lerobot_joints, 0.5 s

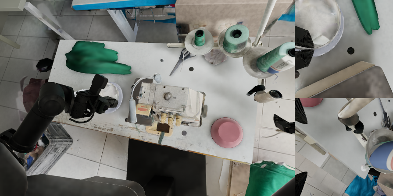R joints 11 -15 -50 -81 31 5 80, 269 -535 115, 49 30 -81, 50 -87 -2, 95. L joints -4 36 -28 -116 64 78 37, 300 172 89, 25 -9 -96, -50 -87 -4, 2. Camera 154 -211 858, 20 26 -94, 5 -96 -26
{"right_j1.pos": 11.2, "right_j2.pos": -15.3, "right_j3.pos": -49.5, "right_j4.pos": -81.4, "right_j5.pos": 30.5, "right_j6.pos": 5.1, "right_j7.pos": 80.0, "right_grip.pos": 100, "left_j1.pos": -3.5, "left_j2.pos": 36.2, "left_j3.pos": -27.7, "left_j4.pos": -116.2, "left_j5.pos": 63.6, "left_j6.pos": 78.4, "left_j7.pos": 36.7, "left_grip.pos": 2}

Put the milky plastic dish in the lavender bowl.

{"right_j1.pos": 11.2, "right_j2.pos": -15.3, "right_j3.pos": -49.5, "right_j4.pos": -81.4, "right_j5.pos": 30.5, "right_j6.pos": 5.1, "right_j7.pos": 80.0, "right_grip.pos": 100, "left_j1.pos": -5.7, "left_j2.pos": 39.1, "left_j3.pos": -34.4, "left_j4.pos": -112.5, "left_j5.pos": 62.8, "left_j6.pos": 71.4, "left_j7.pos": 34.8, "left_grip.pos": 0}
